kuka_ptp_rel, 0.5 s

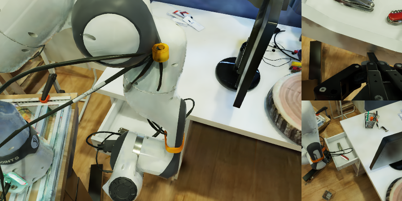R joints 6 52 -8 -138 106 137 -15, 296 64 -105, 4 57 -82, 100 -5 1, 0. Camera 336 -319 749, 4 62 -78, 100 -6 0

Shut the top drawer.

PTP_REL {A1 0.55, A2 2.42, A3 6.24, A4 5.92, A5 0.83, A6 -2.51, A7 4.56}
GRIP(0.0)
